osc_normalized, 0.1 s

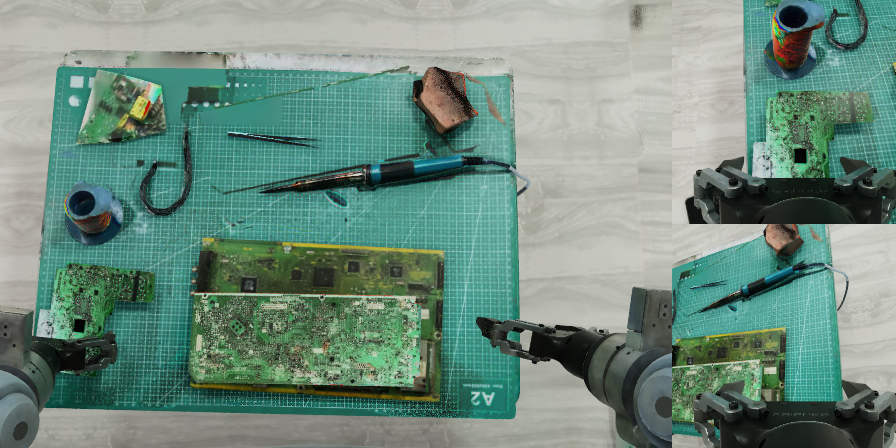R 309 -204 139, 36 40 -84, 1 -91 -42, 103. L 308 330 21, 43 -4 -90, -9 -100 1, 103. Camera 115 -4 1403, 24 1 -97, 3 -100 0

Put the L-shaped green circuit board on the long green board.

[0.000, 0.000, 0.000, 0.000, 0.000, 0.000, -0.99, 0.001, -0.001, -0.008, 0.000, 0.000, 0.000, -0.92]
